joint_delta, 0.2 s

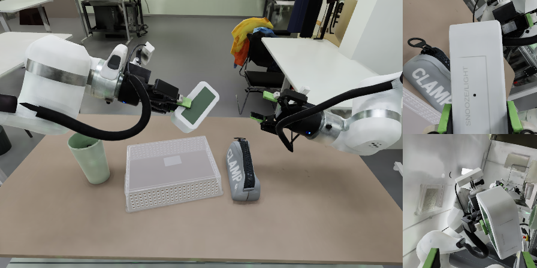R joints 91 -22 -91 -145 93 100 -67, 459 -155 254, 15 95 27, 22 23 -95, 72. L joints -31 -15 8 -137 -82 127 63, 436 39 257, 7 -92 -39, -56 -36 75, 47. Camera -62 3 566, 78 -1 -62, 0 -100 2

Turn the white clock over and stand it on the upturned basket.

R505501494500498503499501 L510512501527628478521460
